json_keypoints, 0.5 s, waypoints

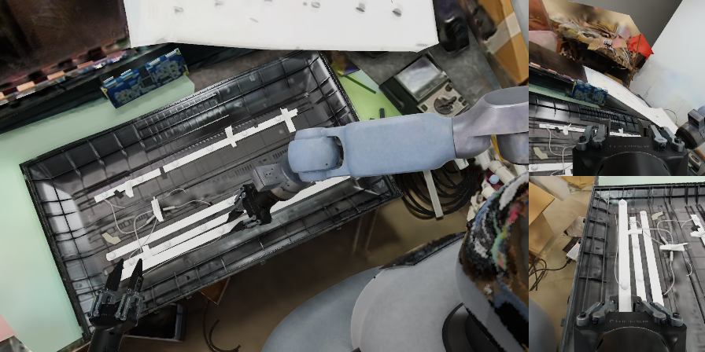R 381 146 46, 2 62 -79, 100 -7 -2, 19. L 363 350 224, 76 -63 -17, -48 -71 51, 43. Camera 68 232 1350, 28 -15 -95, -47 -88 0
{"right": {"points": [378.0, 72.0, 140.7, 361.8, 147.2, 46.6, 400.2, 144.6, 45.8]}, "left": {"points": [271.4, 425.4, 244.0, 347.6, 327.4, 240.3, 377.9, 372.8, 207.9]}}

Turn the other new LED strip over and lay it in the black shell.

{"right": {"points": [376.7, 75.6, 132.7, 370.9, 148.3, 37.0, 390.8, 147.1, 36.9]}, "left": {"points": [272.6, 438.0, 249.2, 348.4, 339.8, 241.9, 379.4, 387.2, 211.2]}}
